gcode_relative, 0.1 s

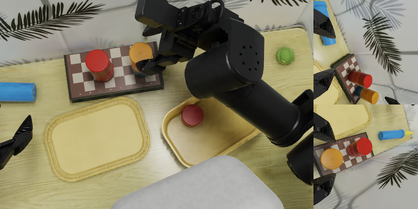R 464 8 184, 19 53 -82, 94 -35 -1, 65. L 364 297 197, 71 -39 -58, -48 -88 0, 65. Camera 147 24 1119, 20 -3 -98, -16 -99 0

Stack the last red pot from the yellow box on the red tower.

T1 G91 G1 X-0.3 Y-0.2 Z-1.3 A0.0 B0.0 C0.0 S66.2
T2 G91 G1 X0.0 Y0.0 Z0.0 A0.0 B0.0 C0.0 S66.4
